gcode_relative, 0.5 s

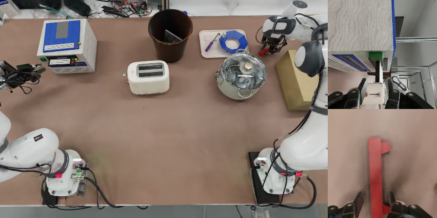R 689 -634 16, -1 0 -100, -90 -43 1, 46. L 486 677 163, 52 -85 -4, 2 -3 100, 35. Camera -94 17 1061, 35 0 -94, -1 -100 -1

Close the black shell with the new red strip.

T1 G91 G1 X0.0 Y0.3 Z0.1 A0.0 B0.0 C0.0 S45.4
T2 G91 G1 X0.0 Y0.0 Z0.0 A0.0 B0.0 C0.0 S35.2
